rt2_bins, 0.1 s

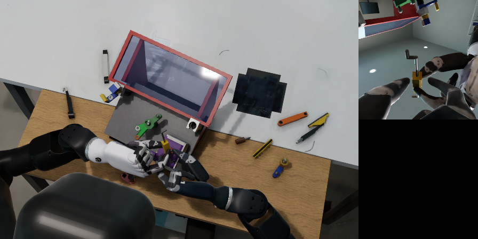R 358 4 242, 66 71 23, -73 68 0, 25, tips 1 90 168, 1 137 181, -12 97 120, -32 101 120, -51 103 119. L 365 6 256, 74 -67 0, -64 -71 30, 11, tips -13 113 154, -13 152 160, 5 116 106, 20 117 104, 41 119 105. Camera -16 -147 1315, 39 13 -91, 31 -95 0

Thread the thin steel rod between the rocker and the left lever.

0 127 127 128 128 128 128 166 128 128 128 128 128 128 128 128 128 128 128 128 128 128 128 128 128 128 128 128 128 255 128 128 128 128 128 128 128 128 128 128 128 128 128 128 128
